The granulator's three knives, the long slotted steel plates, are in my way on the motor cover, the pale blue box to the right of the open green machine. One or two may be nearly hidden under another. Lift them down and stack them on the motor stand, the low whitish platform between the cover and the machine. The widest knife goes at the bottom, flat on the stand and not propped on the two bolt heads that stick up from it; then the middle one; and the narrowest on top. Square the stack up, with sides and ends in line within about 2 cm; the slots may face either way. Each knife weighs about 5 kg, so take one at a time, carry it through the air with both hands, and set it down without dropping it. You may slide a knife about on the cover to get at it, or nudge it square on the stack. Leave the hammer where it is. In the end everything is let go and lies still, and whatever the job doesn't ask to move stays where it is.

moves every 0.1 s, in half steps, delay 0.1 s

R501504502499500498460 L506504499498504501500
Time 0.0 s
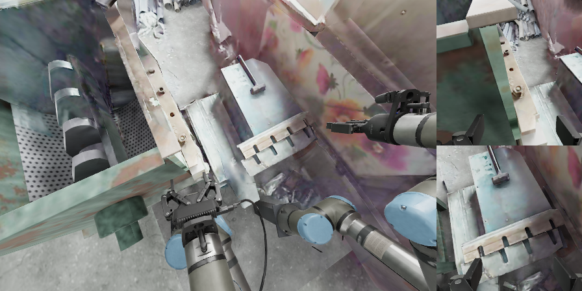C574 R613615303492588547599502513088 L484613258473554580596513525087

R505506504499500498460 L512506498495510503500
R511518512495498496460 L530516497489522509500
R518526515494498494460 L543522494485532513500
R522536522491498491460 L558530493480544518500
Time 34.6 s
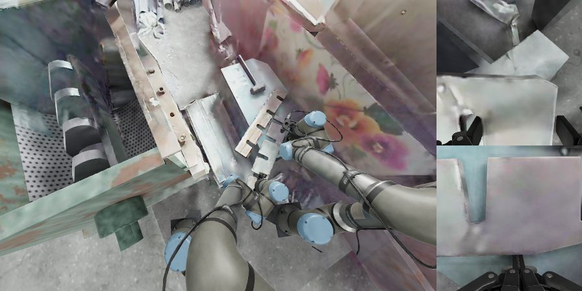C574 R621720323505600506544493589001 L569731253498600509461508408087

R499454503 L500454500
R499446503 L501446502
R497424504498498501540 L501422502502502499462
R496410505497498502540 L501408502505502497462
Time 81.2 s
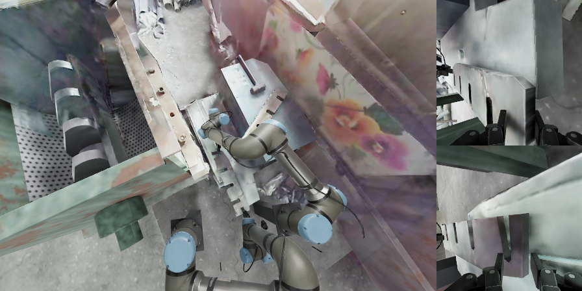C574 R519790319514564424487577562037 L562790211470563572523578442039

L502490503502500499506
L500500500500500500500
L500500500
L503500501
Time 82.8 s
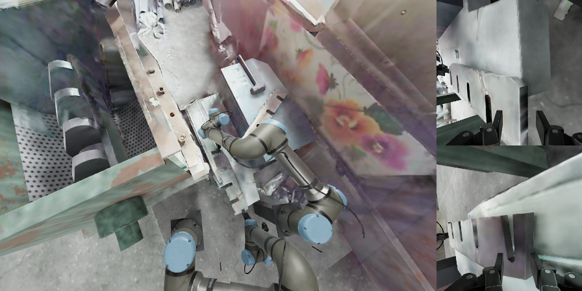C574 R519790319514564424487577562037 L563793207470563572523578442045

L507500492
L504500495
hold
hold
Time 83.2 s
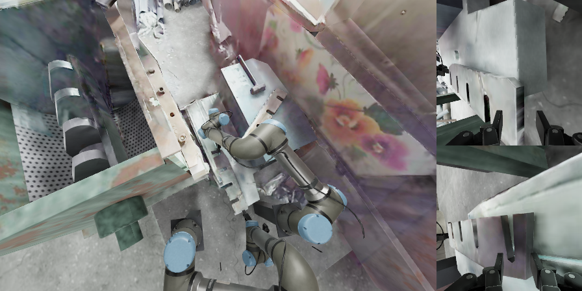C574 R519790319514564424487577562037 L564793206470563572523578442045

hold
R497488504 L502488499
R498476508 L501476497
R496460509 L503458496
R497454506 L504452495
R500432504501498502463 L497432502498500501460
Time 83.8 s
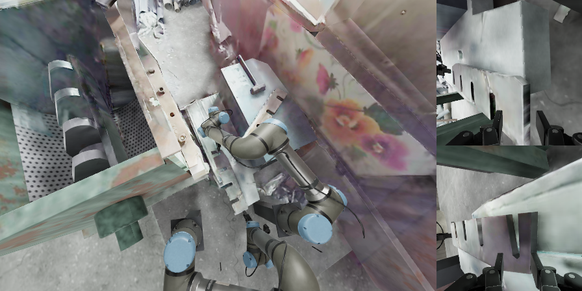C574 R519786320514564424487577562037 L565788205470563572523578442045

R506418506500496504463 L488420507497500504460
R516392521502490515464 L463400523494502510460
R524380535504484523480 L451394535493504516470
R536370548505478534495 L432392554488506520485
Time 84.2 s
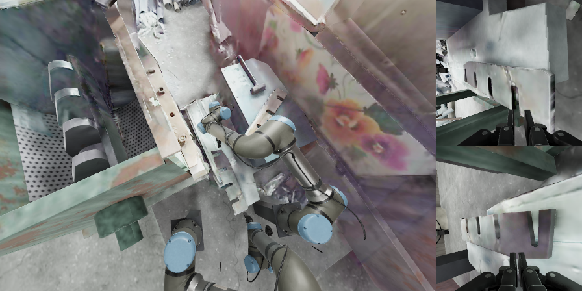C574 R520770323514565425480576562003 L561773207468563571520577440009

R542372554507472537500 L431394561488504523495
R551376563508468543500 L427400575483502523500
R553378566511464544500 L435402580480498522500
R561384571512462546500 L443410591477496520500
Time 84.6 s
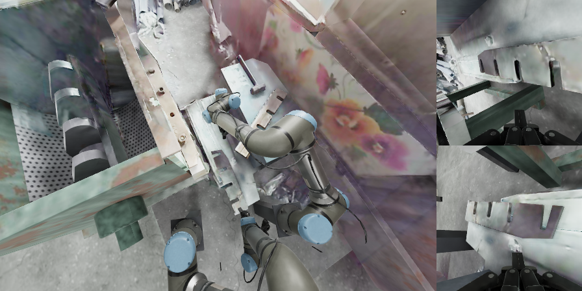C574 R528747333510571431452564560001 L548754219461564566508574433000

R563388572515460547500 L453412595476494518500
R572394575516456546500 L463418606474496515500
R573396578519454547500 L471420612473496513500
R579404580523450545500 L485424621470498508500
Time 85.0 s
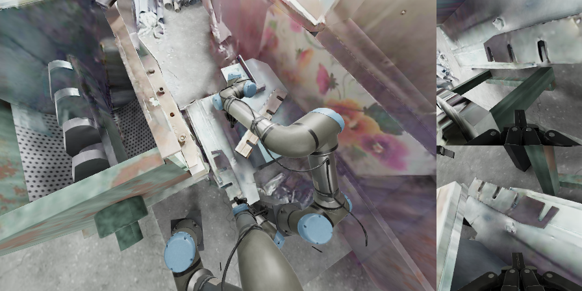C574 R539727346504580440422541548001 L540739236452569554502563422000

R584410581524448544500 L492424626469498506500
R588422579524446539500 L503428629468502500500
R590428578525446536500 L509432630467504498500
R590436578525446532500 L515436634467510494500
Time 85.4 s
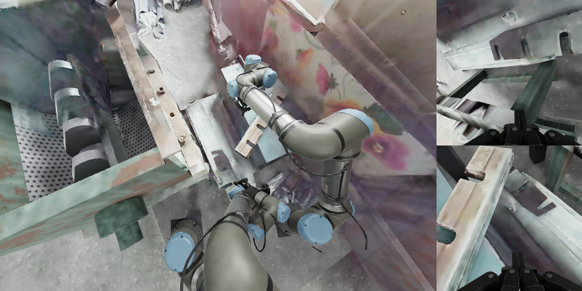C574 R555711361500588453403512523001 L539726258449577540500546411000

R592438579527446531500 L519436636466512492500
R596448577526446527500 L522440634465518487500
R596452577529446523500 L525442635466520485500
R598458576529444518500 L528448636467526482500
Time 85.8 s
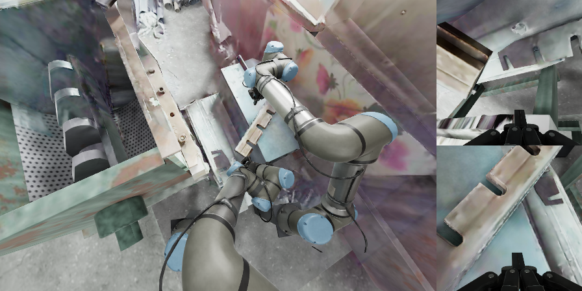C574 R571700375496594467401492489001 L542715282457587526495526404000

R599464575528444514500 L530450639469528481500
R602470576528442509500 L532458638469532478500
R603472578529442507500 L534462639470534475500
R607482580529440502500 L537470640473540472500
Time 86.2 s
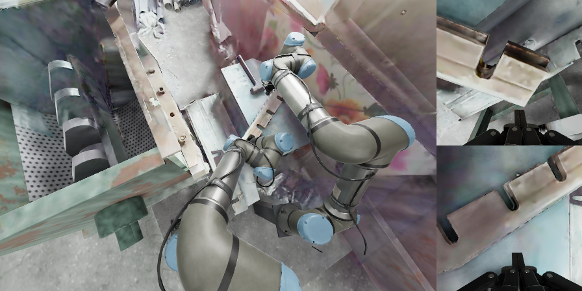C574 R589694388497599483412489454001 L548706307472595514479509403000

R609490581527440499500 L539476643476542470500
R608512579524444494500 L539494634481542470500
R608530575522448490500 L536508626483540470500
R588552559515462489500 L527534588490528478500
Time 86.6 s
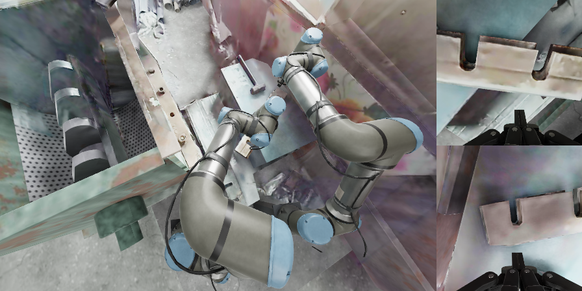C574 R609692402502600499435501424001 L555702332493600505456501410000

R568560544509474492500 L518548561494518485500
R540564521501490497500 L506556522497506495500
R527552515 L501548511
R510532506 L497530499
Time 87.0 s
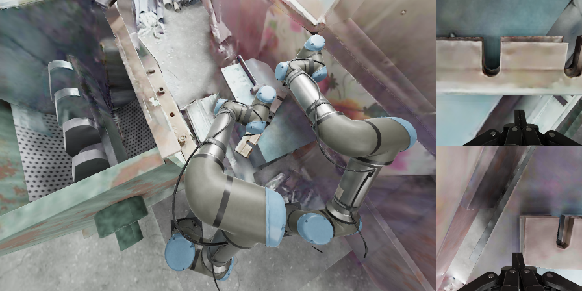C574 R621702409505600505447507416001 L559709342502600501446502416000

R502516503 L497516499
R498504501 L498504501
R498504501 L498504501
R498504501
R498504501
hold
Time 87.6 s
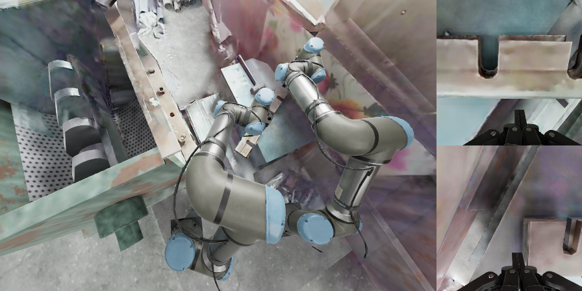C574 R622704410505600505447507416001 L558712342502600501446502416000

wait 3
L500502500
R500504500 L500504500
R500504500 L500506500
R500506500 L499508498
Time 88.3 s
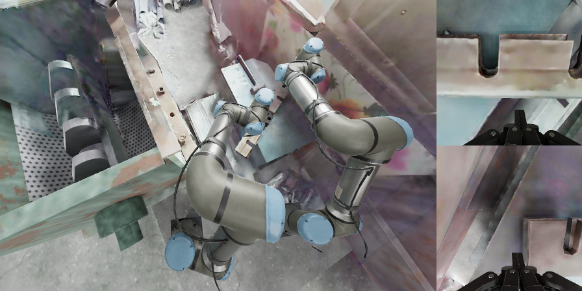C574 R622705410505600505447507416001 L558712342502600501446502416000

R500506500 L499508498
R500506500 L501506497
R500506500 L501506497
R500504500 L501506497501500502500
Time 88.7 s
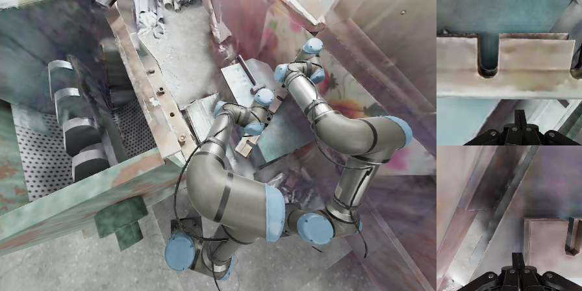C574 R622706410505600505447507416001 L558713342502600501446502416000

R500506500 L499508498
R500506500 L501508497
R500506500 L501508497
R500506500500502500500 L501506497
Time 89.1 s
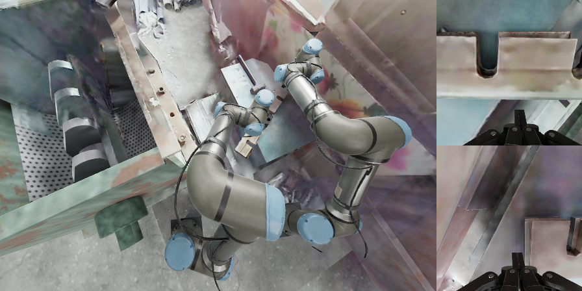C574 R622706411505600505447507416001 L558714342502600502446502416000

R500506500 L501506497
R500506500 L501506497
R502508499 L501508497
R502508499 L501508497
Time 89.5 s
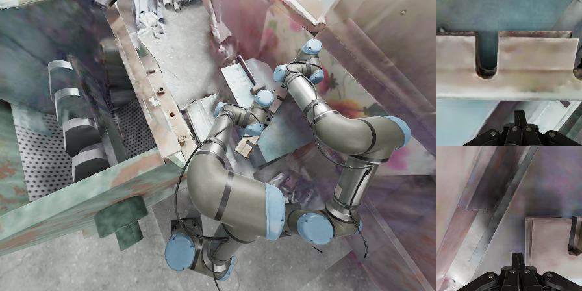C574 R621707411505600506446507416001 L558715342502600502446502416000

R502508499 L501508497
R502506499 L501506497
R502506499 L501508497
R502506499 L501508497
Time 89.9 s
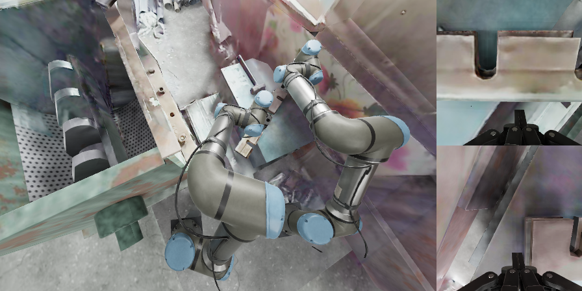C574 R621708411505600506446507416001 L558716342502600502446502416000

R502508499 L501508497
R502508499 L501506497
R502506499 L501504497
R503506496 L501506497
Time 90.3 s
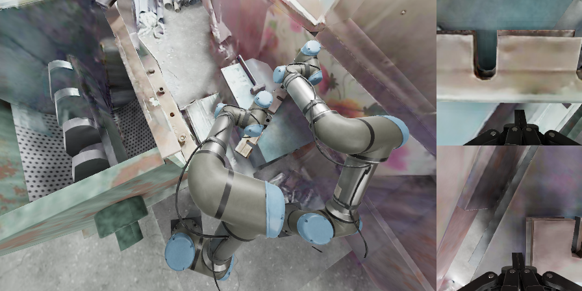C574 R621709411505600506446507416001 L558717342501600502446502416000

R503506496 L501506497
R503508496 L501508497
R502506499 L501508497
R502506499 L501506497
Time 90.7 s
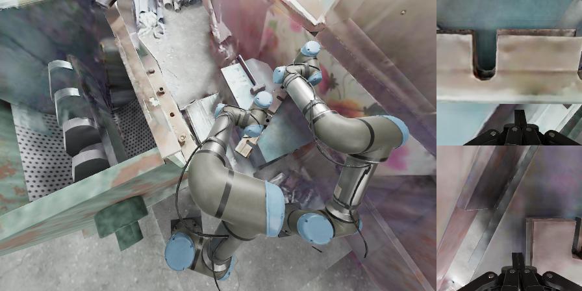C574 R621710411505600506446507416001 L558718342502600502446502416000

R502506499 L501506497
R502506499 L501506497
R502508499 L501508497
R502506499 L501506497
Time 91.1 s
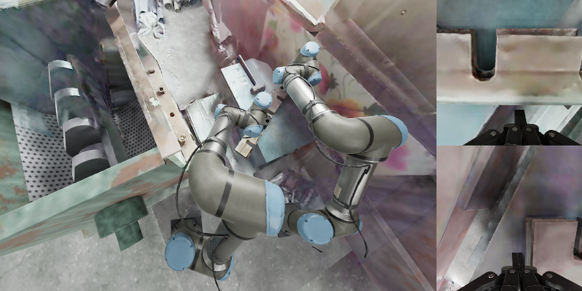C574 R621710411505600506446507416001 L558719342502600502446502416000

R503506498 L501504497
R503506498 L501504497
R503508498 L501506497
R502508499 L502508499
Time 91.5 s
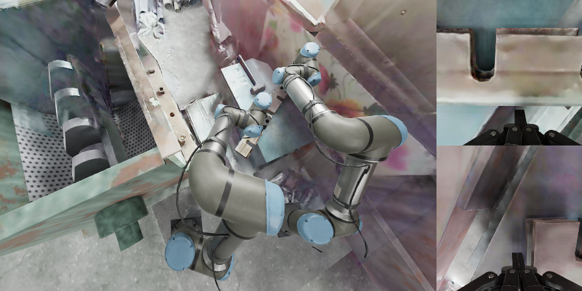C574 R622711411505600506446507416001 L558719342501600502446502416000

R502506499 L502508499
R502504499 L502504499
R502504499 L502502499
R502506499 L502504499
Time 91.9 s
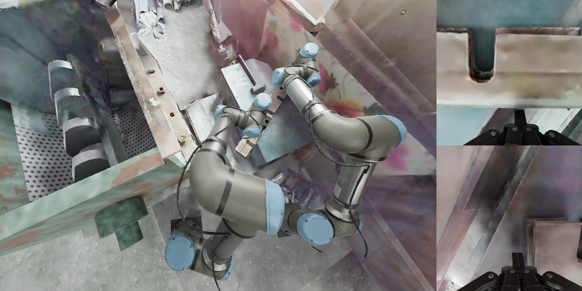C574 R622712411505600506446507416001 L558720342501600502446502416000

R502508499 L502506499
R502506499 L502508499
R500504500 L502504499
R500504500 L502504499
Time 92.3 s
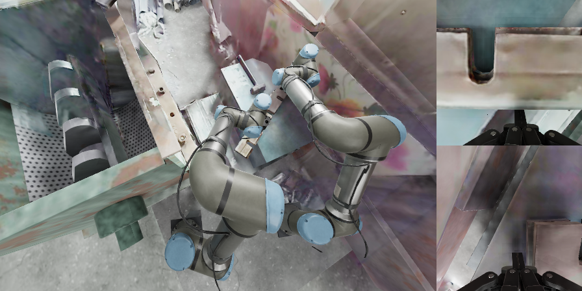C574 R622713411505600505446507416001 L558721342501600502446502416000

R500506500 L500504500
R500506500 L500506500
R500506500 L500506500
L500504500
